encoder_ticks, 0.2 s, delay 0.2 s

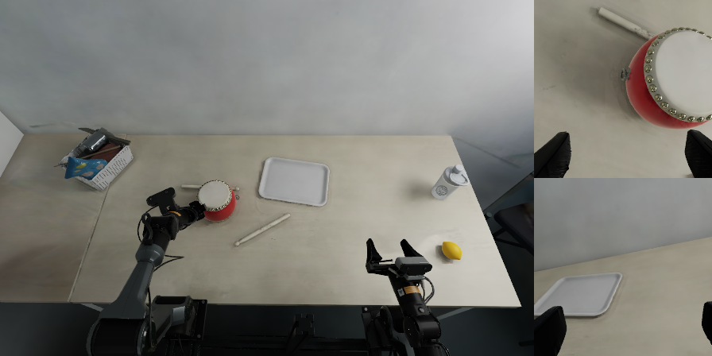R joints -1 -1 0 6 16 5, 179 -279 203, 98 13 -16, 10 -97 -20, 100. L joints 2 64 -34 0 32 -24, 268 311 170, 57 3 -82, 38 -90 23, 80. Camera -144 35 1022, 55 3 -84, 4 -100 -1
2034,2042,2044,2113,2226,2100,100,2067,2774,1657,2043,2411,1780,80

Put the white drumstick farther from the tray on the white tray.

2034,2042,2044,2113,2226,2100,100,2116,3170,1290,2027,2585,1468,69
